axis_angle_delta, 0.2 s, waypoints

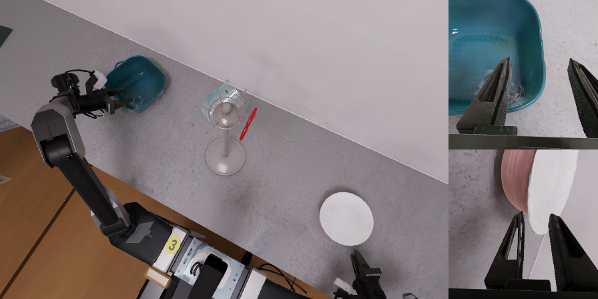R 254 -384 112, 72 43 -54, 47 26 84, 21. L 378 534 155, 77 -42 -48, -37 -91 19, 49. Camera 128 7 990, 27 14 -95, 46 -89 0

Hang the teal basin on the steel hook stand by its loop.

right rotation: 0.34 0.94 -0.05 0.1; gripper: 2.2
left position: 0.8 2.9 0.0; rotation: -0.08 0.49 0.87 3.9; gripper: 3.5
